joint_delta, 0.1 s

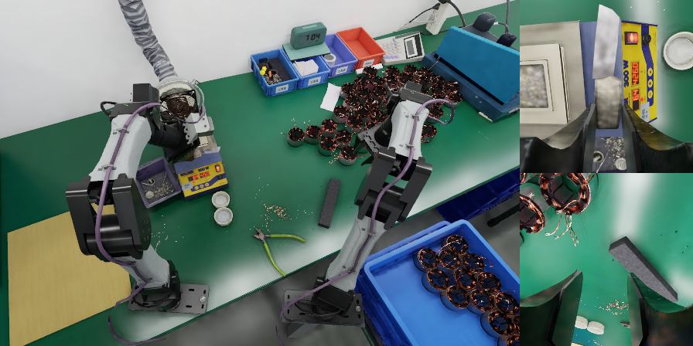R joints -21 121 113 -72 -7 39, 408 -316 123, 20 5 -98, -84 -50 -19, 41. L joints 9 93 79 -58 36 75, 355 182 161, 34 -54 -77, -92 -36 -15, 23. Camera -134 -24 852, 53 1 -85, 5 -100 2

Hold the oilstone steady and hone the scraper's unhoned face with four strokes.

R490510520471493495501 L527540528464541547477
